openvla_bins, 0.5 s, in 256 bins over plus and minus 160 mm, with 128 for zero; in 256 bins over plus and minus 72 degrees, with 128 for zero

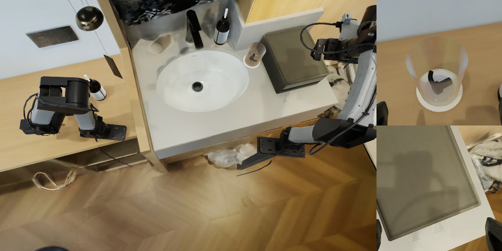R 491 -252 776, 3 -19 98, 100 9 -1, 98. L -538 -125 967, -7 -74 67, 100 -6 4, 98. Camera 980, 2 -30 -95

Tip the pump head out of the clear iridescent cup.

128 128 128 128 128 128 255 121 109 160 136 133 142 255
